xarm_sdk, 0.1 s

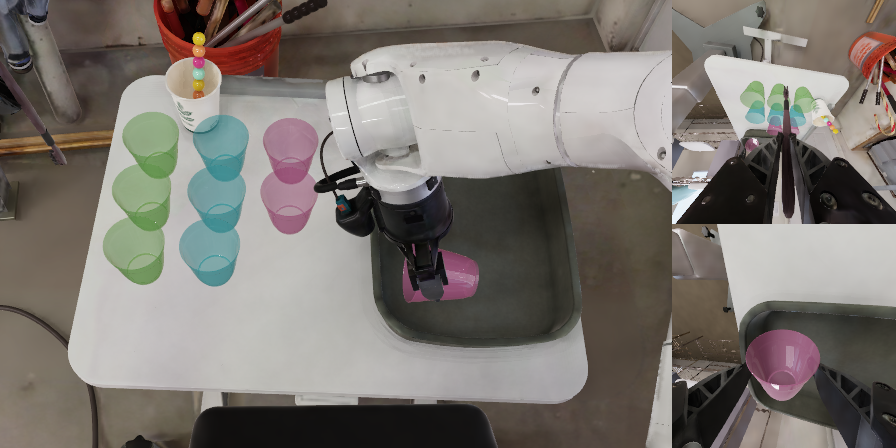R 378 -128 83, -20 -28 -94, 98 3 -21, 64. L 496 329 251, 11 -61 -78, 99 15 2, 12. Camera -3 8 858, 50 -2 -87, 0 -100 3
right.set_servo_cartesian([377.8, -128.0, 82.7, -167.2, 15.8, 95.4])
right.set_gripper_position(647)
left.set_servo_cartesian([495.5, 329.5, 251.1, 178.4, 38.3, 97.6])
left.set_gripper_position(119)

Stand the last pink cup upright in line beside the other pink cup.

right.set_servo_cartesian([378.5, -126.4, 114.1, -167.4, 15.3, 95.2])
right.set_gripper_position(240)
left.set_servo_cartesian([495.6, 329.5, 251.1, 178.5, 38.3, 97.7])
left.set_gripper_position(0)
